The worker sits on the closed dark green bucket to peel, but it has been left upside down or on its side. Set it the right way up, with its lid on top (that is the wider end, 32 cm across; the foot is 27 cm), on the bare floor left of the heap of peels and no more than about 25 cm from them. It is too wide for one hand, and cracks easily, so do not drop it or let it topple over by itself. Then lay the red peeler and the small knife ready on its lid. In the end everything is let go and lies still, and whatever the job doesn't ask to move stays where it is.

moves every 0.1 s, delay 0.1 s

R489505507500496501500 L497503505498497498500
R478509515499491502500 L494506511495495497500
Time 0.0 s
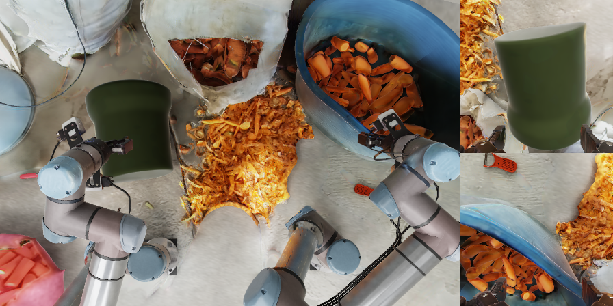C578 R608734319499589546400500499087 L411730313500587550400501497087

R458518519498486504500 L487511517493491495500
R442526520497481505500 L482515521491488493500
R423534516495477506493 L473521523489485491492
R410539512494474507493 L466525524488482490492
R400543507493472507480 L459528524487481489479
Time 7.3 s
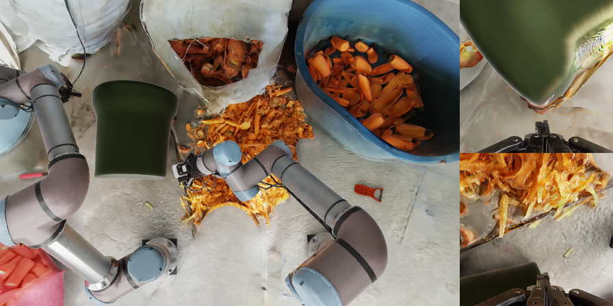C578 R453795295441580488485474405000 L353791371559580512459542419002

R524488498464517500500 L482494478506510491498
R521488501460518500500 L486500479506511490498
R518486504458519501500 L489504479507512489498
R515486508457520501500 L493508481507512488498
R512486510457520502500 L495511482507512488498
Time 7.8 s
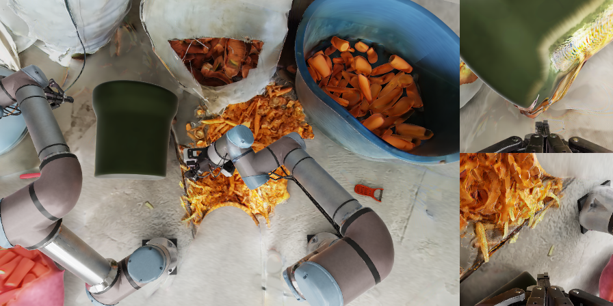C578 R459793294438573471471444423000 L348790365567574510456550426002

R509486513456520502500 L499513483506512488498
R507486515456520502500 L501515484506512488498
R504485517456520502500 L503515485506512488498
R502484518456519502500 L505514485506512487498
R499483518456519502500 L506512485506511487498
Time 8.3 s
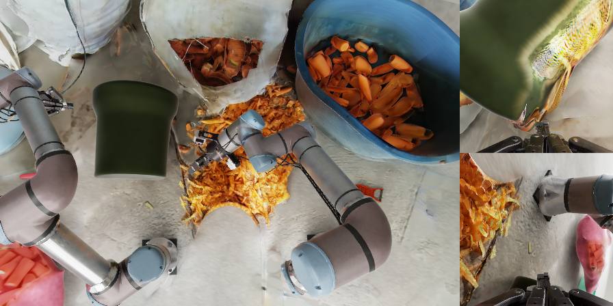C578 R462788298429554455460416462000 L348794359577564505454560435002

R497483517456518502500 L508509484506511487498
R494481514455518501500 L508504483507511487498
R492480511455517501500 L509500482507512488498
R489478507455517499500 L508495480507512488498
R487477504455516498500 L508492479507512488498
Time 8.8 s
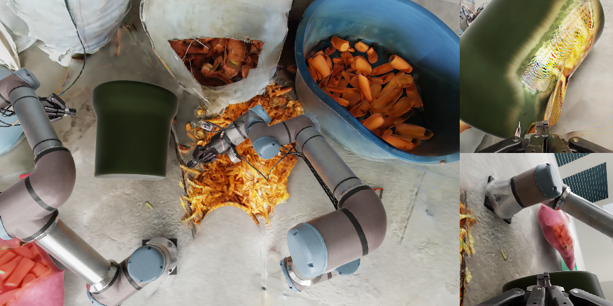C578 R461782302418528450459410516000 L351796354585552498455571446002

R486476503454516497500 L506490477508512487498
R485476503454515496500 L505489476508512487498
R485478508455516495500 L504492476508512487498
R485481512455516494500 L503495476508512487498
R486486520456517493500 L502501477508512486498
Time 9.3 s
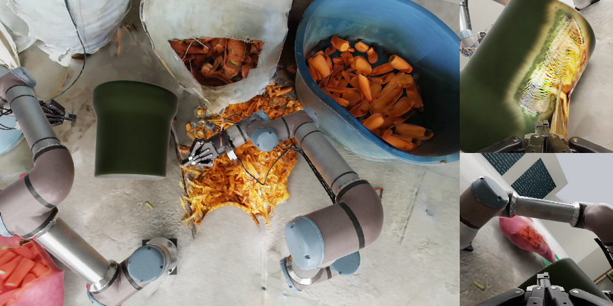C578 R457776302412510454462428558000 L352794348590542492459580457002

R488491527456518492500 L501507478508512486498
R491499538457519492500 L500516479508511485498
R494506546457521491500 L500523480508511485498
R498515557458522491500 L502531481507511484498
R502523565459524491500 L503538482507511484498
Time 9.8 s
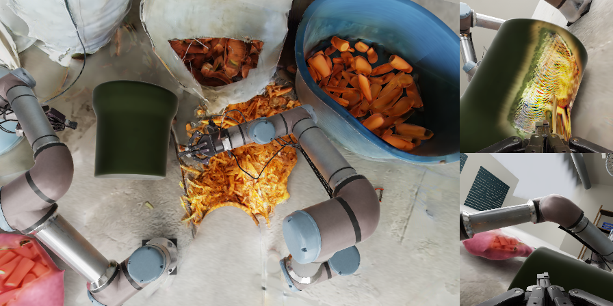C578 R454773311405500470472465589000 L353796341594530483467589469002

R505530568463523491500 L505542484506510484498
R507535569466522492500 L507544486505509485498
R506535562472520493500 L511541489504507487498
R504535555477517494500 L514537491503506489498
R502526539484512496500 L512527494502504492498
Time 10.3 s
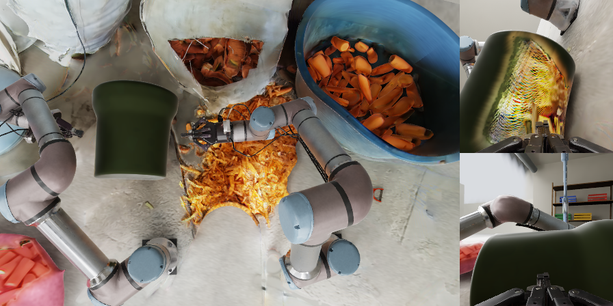C578 R455781330400501493493502600000 L354808336596516475478595477002

R501518525490508498500 L509518496501502495498
R500511514494504499500 L505510498
R500506508497502499500 L503505499
R500503504 L502503499
R500502503 L501502500
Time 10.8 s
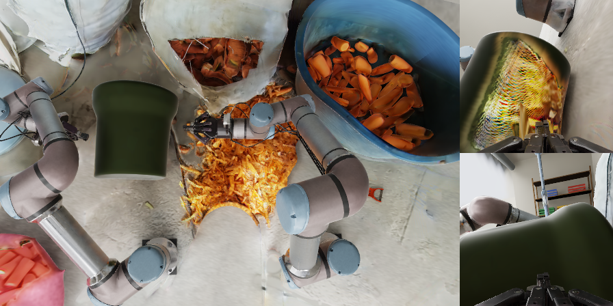C578 R455786338400504501501513599000 L357813335596511473483596479002

hold
hold
hold
hold
hold
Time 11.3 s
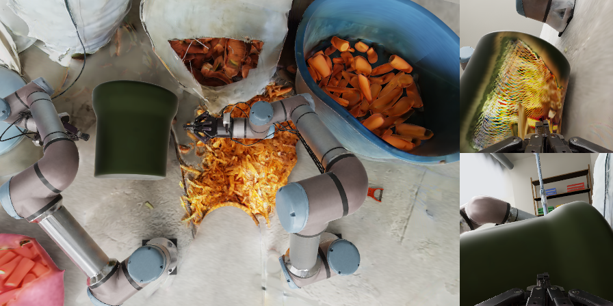C578 R455787339400504501502514599000 L357814335596511473483596479002

hold
R490502498 L510497500
R479504498 L520495500
R467506497 L531492500500501500498
R458508497500501500500 L539488500
R458508498 L539488500
R462508498 L536489500
R472506499 L526491500
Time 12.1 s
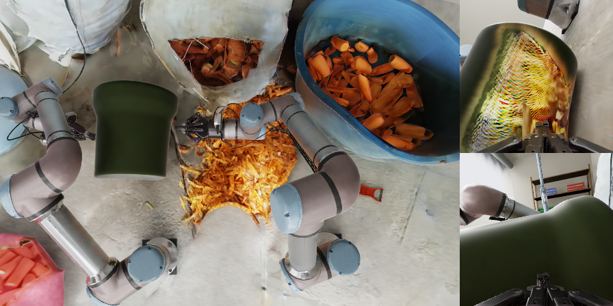C578 R446789338400504502502514599000 L366812335596511473483596479002

R482504499 L517494500
R490502499 L509496499
R495501499 L504497499
R497500499 L502497499
L501497500
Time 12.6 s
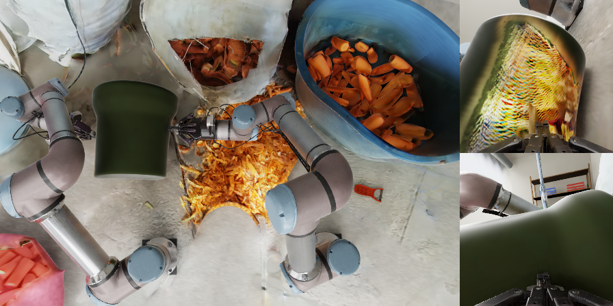C578 R441790338400504502503514599000 L371811335596511472483596479002

L500498500
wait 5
L500500500
R500501500 L501500500
hold
hold
hold
hold
R499500500
L501499500
L501500500
hold
hold
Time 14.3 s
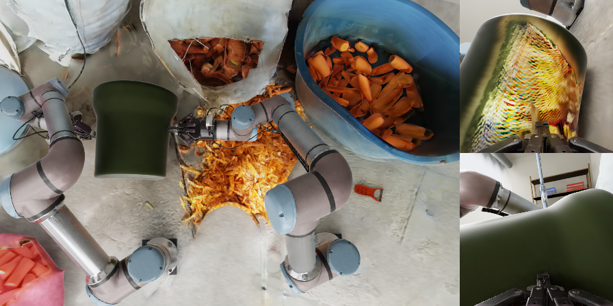C578 R440790337400504502503514599000 L371810335596511473483596479002

hold
hold
R499500500 L500500500
L501499500
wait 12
L502499500
R499500500 L502498500
R499499500 L502498500
R499498500 L502497500
R499498499 L502496500
R499497499 L502496500
R499496499 L502495500
R498496499 L502495500
R498493498 L502493501
R498490498 L501490501
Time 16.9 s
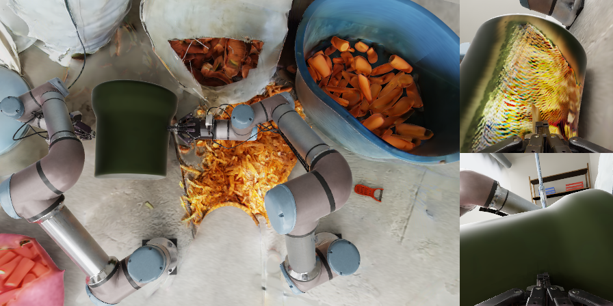C578 R440790338400504502503514599000 L372810335595511473483596479001

R499486498 L501486501
R499483498 L501483501500500500498
R499481497502499501500 L501481501501500500498
R498479497 L501479501502500500498
R498478496504499501500 L501478500504500500498
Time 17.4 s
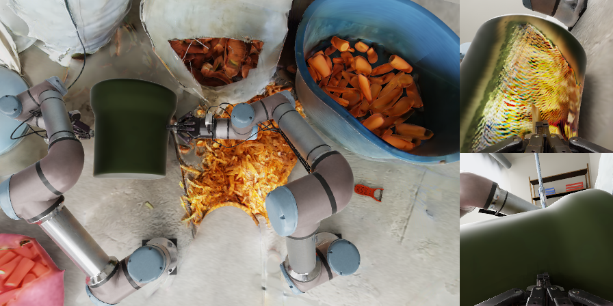C578 R440786338400504503503514599000 L371806335595512473482596480001

R498477496505499501500 L500476500505500500498
R497476494507499501500 L500476500507499500498
R497476493509498501500 L499475500508499500498
R496477492511498501500 L499476499510498500498
R496478492512498501500 L499477499511498501498
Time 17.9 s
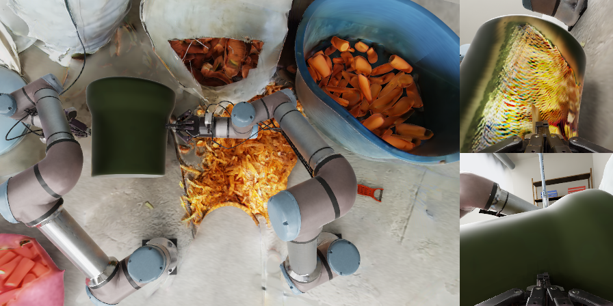C578 R440780338400503502503509600000 L371800335595514474482597485001

R496479491514497501500 L499478498512498501498
R496480491514497501500 L499479499513498501498
R495481490515497501500 L499480499514498501498
R495482490516497501500 L499480499515498501498
R495484489517497502500 L499481499516497501498
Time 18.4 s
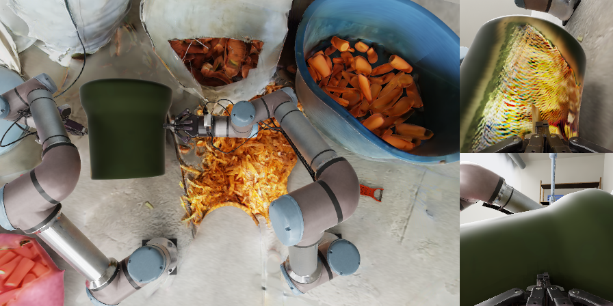C578 R439775336400502501501495600000 L370794334596518477481598498001

R496485488518497502500 L499482499517497501498
R496486488519497502500 L499483499518497501498
R496488487520496502500 L499483499519497501498
R497490487521496502500 L499484499520497501498
R497491487521496502500 L499484499521498501498
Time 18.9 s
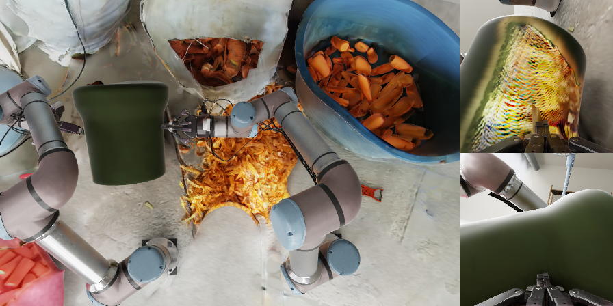C578 R438771334400501499498477597000 L369789333596523484479597515001

R497492487522496502500 L499485499522498501498
R497493487523497502500 L499486499522498501498
R498495487524497502500 L499487499523497502498
R498496487524497502500 L499488499524497502498
R498498487525497502500 L499488499524497502498
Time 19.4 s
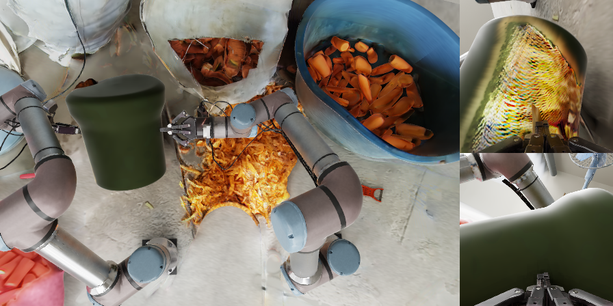C578 R438769331400499496496456590000 L368786333596528492477590536001

R499499487525497502500 L499489499524497502498
R499500488525497502500 L500490498524498502498
R500502488525497503500 L500491498524498502498
R500503489525497503500 L501493498524498502498
R500505489525497503500 L501494498525498502498
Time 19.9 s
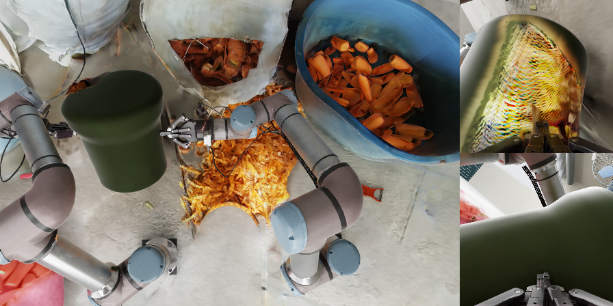C578 R438769328400499493495435575000 L368783332595531502474578557001

R500507490525497503500 L501496499525498502498
R501509490525498503500 L502497499525498502498
R501512491525498503500 L502499499525499503498
R501515492525498503500 L502500499524499503498
R502517492525498503500 L503503499524499503498
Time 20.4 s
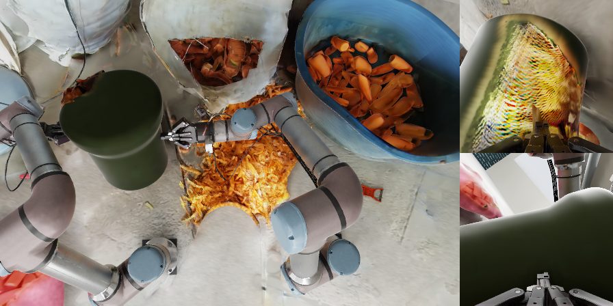C578 R438772326401498490496417556000 L368782332594531512470560574001

R502520493525499503500 L503505498524499503498
R502516495519499502500 L503505499518499502498
R502518496517499502500 L503507499516499502498
R501518496515499502500 L503509499514500501498
R501519497514499502500 L503510499513500501498
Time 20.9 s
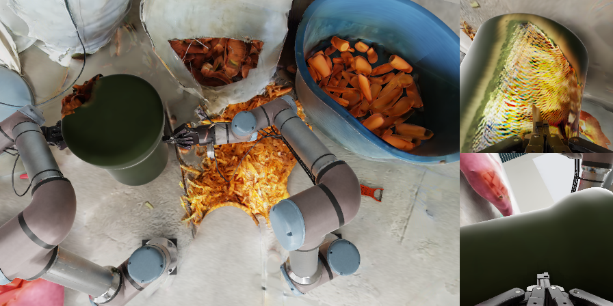C578 R439777324401498488498407536000 L368783332593531520468541585001

R501515497511500502500 L502509499510500501498
R501515498509500501500 L502509499508500501498
R501514498507500501500 L502510500506500501498
R501514498506500501500 L502510500505500501498
R501513499505500501500 L502510500505500500498
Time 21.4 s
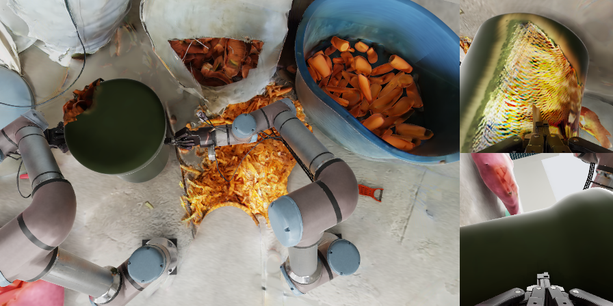C578 R439782323401498488499403526000 L369786332593530524467531589001

R500513499504500501500 L502510500504500500498
R500512499504500501500 L502510499503500500498
R500511499503500500500 L502511499
R500510499 L502511499
R500509499 L502510500501500500498
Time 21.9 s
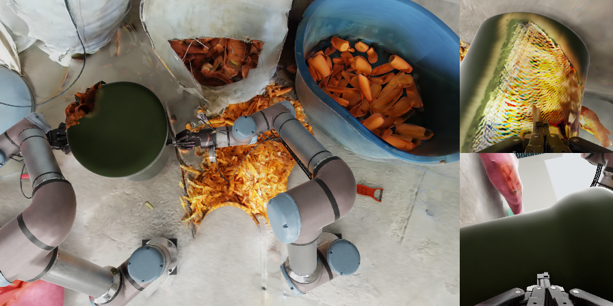C578 R440786323401498488500402522000 L369789332592529525467527590001

R500507499 L502509500
R500506499501500501500 L502508500
R500505499 L502508500
R500505499 L501507500
R500505499 L501507499
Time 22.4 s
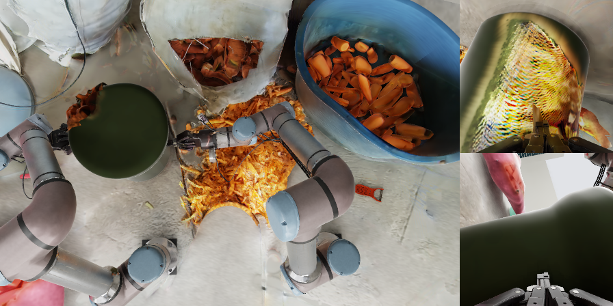C578 R440788323401498488500402521000 L369791332592530526466526591001

R499505500 L501507500
R499504500 L502507499
R499504500 L502506499
R499503500501500500500 L502506499
R499503499 L502506499
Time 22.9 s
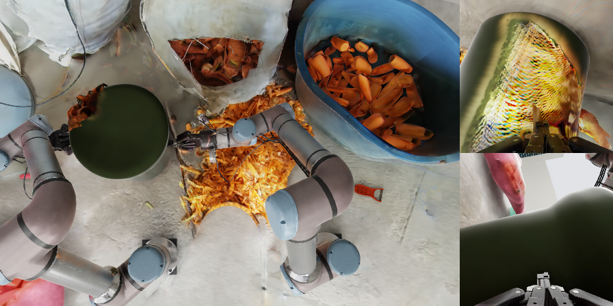C578 R440790323401497488500402521000 L369792332592530526466526591001

R499503499 L502506500
R500503500 L502506500
R500503500 L502506500
R500504500 L502506500
R500504500 L502507500
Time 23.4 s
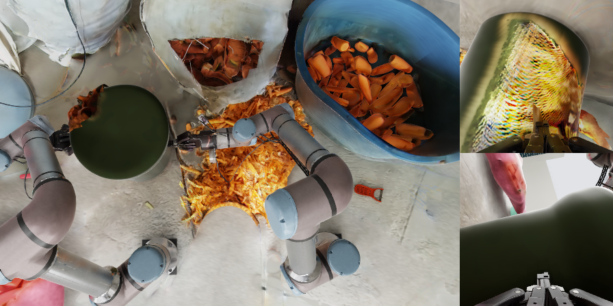C578 R440791323401497488500402520000 L369793332592530526466526591001

R500505499 L502507499
R500504499 L502506499
R500503499 L502505499
R499503498 L502505499
R499503498 L502504499
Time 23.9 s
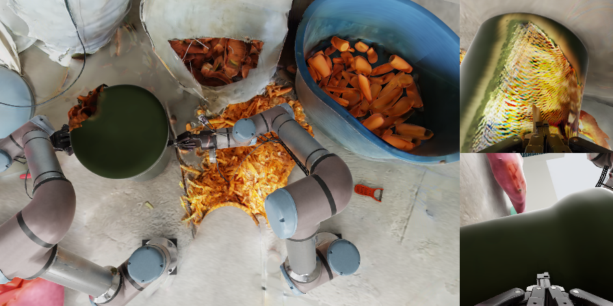C578 R440791323401497488500402520001 L369794332592530526466526591001

R498502498 L502504499
R500500500 L500500500500500500498
hold
R505498500 L495500500
R506498500 L494500501
R506497500 L493500501
R506497500 L494501500
R504497499 L496502500
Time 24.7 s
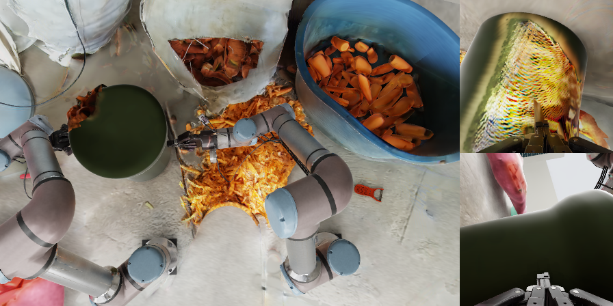C578 R440791324401497488500402520001 L368794332592530526466525591002

R503498499 L498502500
R502498499 L499502500
R501499500
R501499500
hold
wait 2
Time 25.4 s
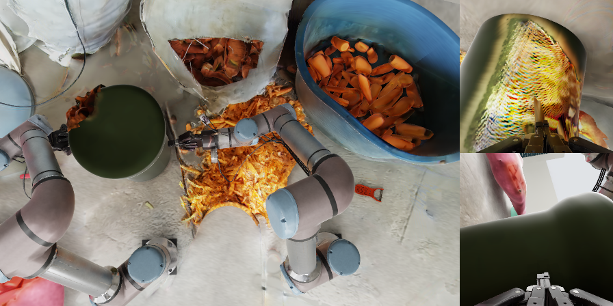C578 R441791323401497488500402520001 L367794332592530526466526591002

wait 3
R501500500 L498499500
R503500499 L497499500
R507500499 L492499501
R511500499 L488500501
R522495493502498500500 L481500499500500501498
R531490488504496500500 L476501497500501503498
R545482479508492500500 L471501493501502506498
R556475472512488500500 L468502489501503509498
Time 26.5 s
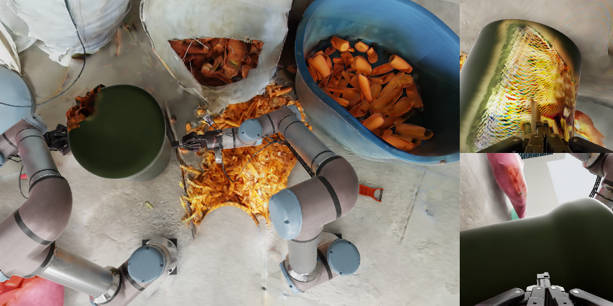C578 R446790322401497486500402519001 L363794332592530526466525591002

R571470465517484499500 L466503484501504513498
R582467461521482498500 L464504480501505516498
R593470461525482497500 L463505477501506519498
R600474462528482495500 L463504476501506521498
R605481466530485493500 L464504477501506522498
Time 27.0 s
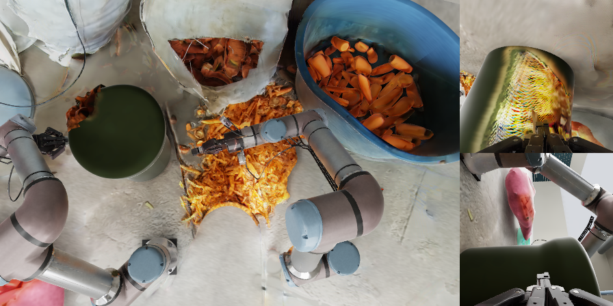C578 R471780311405503469497400498001 L352796326587544521468519593002

R609487470531486492500 L465505478500506522498
R611494473531489490500 L466506480500506522498
R612500476531491489500 L467506482500506522498
R613505476530493488514 L469506483500506521498
R612510476528495487505 L470506484500505520498
